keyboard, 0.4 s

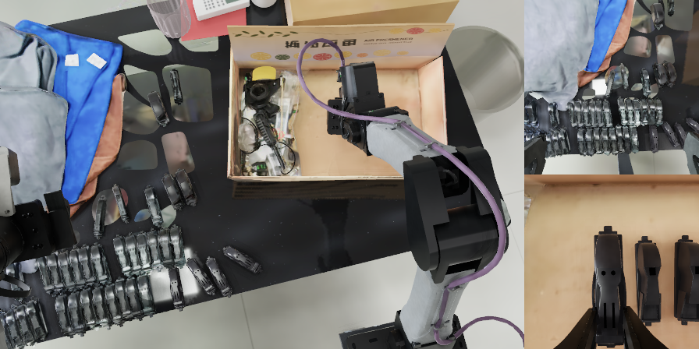R 172 943 399, -1 87 48, 100 0 1, 17. L -303 641 127, -9 88 47, 98 -1 21, 90. Camera 1005, 0 96 27, 100 0 0

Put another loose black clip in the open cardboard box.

R> d2 f15 w4 x4
